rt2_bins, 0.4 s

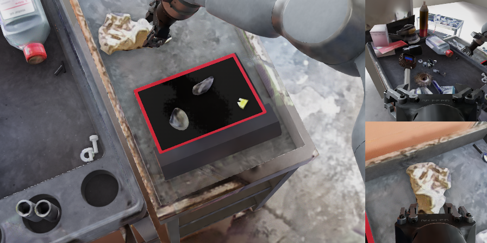R 650 7 -174, 19 39 -90, 97 -23 11, 55. L 291 455 174, 73 -33 -59, -38 -92 5, 102. Camera 79 25 865, 31 -6 -95, -18 -98 0

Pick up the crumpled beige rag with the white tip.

0 126 127 141 127 130 126 222 128 128 128 128 128 128 0
